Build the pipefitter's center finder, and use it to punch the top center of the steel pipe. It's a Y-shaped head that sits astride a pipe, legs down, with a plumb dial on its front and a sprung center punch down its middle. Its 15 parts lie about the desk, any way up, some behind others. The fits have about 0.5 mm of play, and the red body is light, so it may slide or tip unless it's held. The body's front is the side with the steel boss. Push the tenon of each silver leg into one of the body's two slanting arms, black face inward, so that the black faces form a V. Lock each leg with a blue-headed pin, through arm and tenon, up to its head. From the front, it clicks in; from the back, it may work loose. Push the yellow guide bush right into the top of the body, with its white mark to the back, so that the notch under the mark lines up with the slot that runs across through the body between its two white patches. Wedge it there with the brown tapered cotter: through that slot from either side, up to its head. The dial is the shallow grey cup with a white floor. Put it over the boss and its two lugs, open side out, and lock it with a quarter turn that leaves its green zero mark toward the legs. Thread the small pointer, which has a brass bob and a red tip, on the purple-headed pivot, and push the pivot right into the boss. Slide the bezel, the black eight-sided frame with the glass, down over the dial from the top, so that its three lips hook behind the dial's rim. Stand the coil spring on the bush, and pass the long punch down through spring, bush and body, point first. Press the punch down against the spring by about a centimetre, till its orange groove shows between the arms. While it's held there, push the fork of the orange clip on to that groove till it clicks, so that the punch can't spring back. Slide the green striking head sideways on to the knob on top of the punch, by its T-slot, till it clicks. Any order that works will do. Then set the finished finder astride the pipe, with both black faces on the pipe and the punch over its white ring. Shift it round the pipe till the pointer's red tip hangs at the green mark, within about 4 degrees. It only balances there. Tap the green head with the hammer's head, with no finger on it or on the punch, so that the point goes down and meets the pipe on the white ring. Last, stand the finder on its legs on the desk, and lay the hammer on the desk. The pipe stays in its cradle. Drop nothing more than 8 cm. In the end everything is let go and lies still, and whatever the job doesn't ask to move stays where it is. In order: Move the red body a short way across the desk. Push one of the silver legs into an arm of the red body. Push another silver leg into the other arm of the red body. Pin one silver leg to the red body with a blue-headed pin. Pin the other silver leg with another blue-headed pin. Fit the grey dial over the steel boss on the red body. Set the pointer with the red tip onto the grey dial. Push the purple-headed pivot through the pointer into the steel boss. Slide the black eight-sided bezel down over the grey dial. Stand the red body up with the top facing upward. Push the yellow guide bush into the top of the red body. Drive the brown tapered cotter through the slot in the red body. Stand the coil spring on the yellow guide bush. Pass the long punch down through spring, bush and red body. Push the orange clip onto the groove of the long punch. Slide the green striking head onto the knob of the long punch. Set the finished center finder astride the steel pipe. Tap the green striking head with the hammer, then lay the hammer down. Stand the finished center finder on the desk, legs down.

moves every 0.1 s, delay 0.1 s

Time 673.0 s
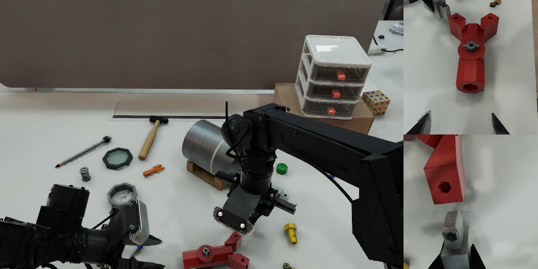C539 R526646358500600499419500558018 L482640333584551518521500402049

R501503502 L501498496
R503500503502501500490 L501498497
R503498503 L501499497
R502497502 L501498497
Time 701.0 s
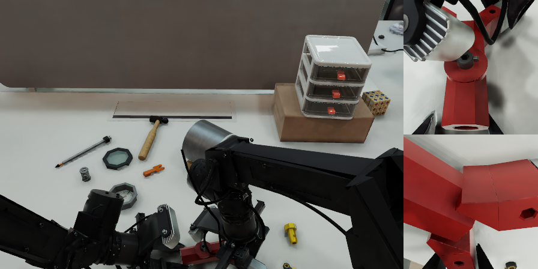C539 R522648332521597486557500582027 L492649337582554520524501403042

R514497497498500495500 L507490494500505495500
R514498497498500495500 L507489494500505494500
R509496498499500496500 L504489494500505495500
R504494498499499497500 L500489495500504496500
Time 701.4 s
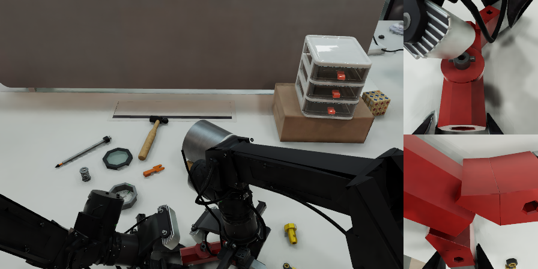C539 R524647331523596485557500582027 L492649336583553519522500402042

R499486500 L493490496
R496480501 L487489495
R503478508504505499500 L481485494499500499500
R511479515508511498500 L478482493499499500500
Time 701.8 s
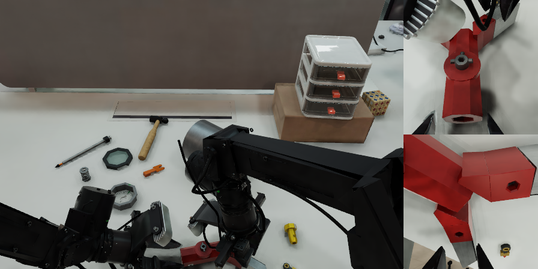C539 R523641332523596486557499582027 L489645335584551518521500402042

R520485525515519498500 L476471497498492502500
R525490531521524498500 L475463499496486504500
R530498535526529499500 L473459502495480506500
R532501538529532499500 L472461503494476506500
